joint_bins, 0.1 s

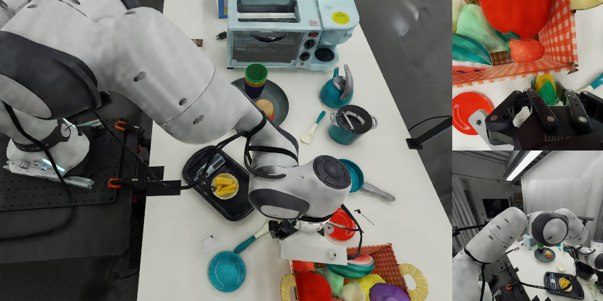R joints -17 52 -6 -87 -10 143 -93, 642 -309 23, -3 -21 -98, -99 17 -1, 42. Camera 459 -379 747, 4 45 -89, 100 -8 0

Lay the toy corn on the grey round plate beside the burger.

128 122 128 125 128 125 127 4
